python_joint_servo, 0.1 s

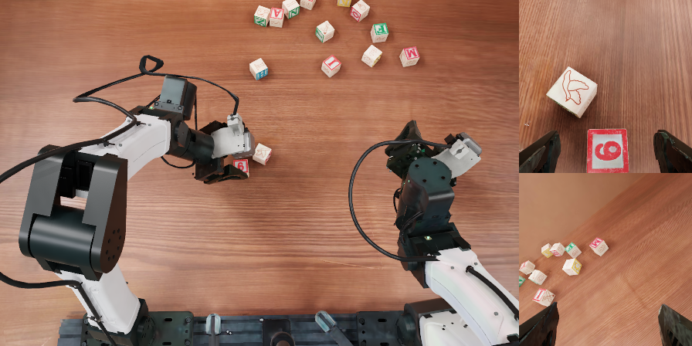R joints 9 66 14 30 26 39, 328 -271 147, 89 -31 -35, -45 -77 -45, 68. L joints -12 112 61 -30 43 70, 321 64 52, -2 -70 -72, -100 -5 7, 60. Camera 29 16 876, 31 1 -95, 0 -100 -1
right.servo_j([0.151, 1.157, 0.245, 0.528, 0.457, 0.687])
right.gripper.move(0.068)
left.servo_j([-0.214, 1.956, 1.062, -0.519, 0.749, 1.214])
left.gripper.move(0.060)

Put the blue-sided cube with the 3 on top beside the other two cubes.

right.servo_j([0.184, 1.309, 0.415, 0.464, 0.520, 0.720])
right.gripper.move(0.066)
left.servo_j([-0.210, 1.841, 1.056, -0.517, 0.717, 1.111])
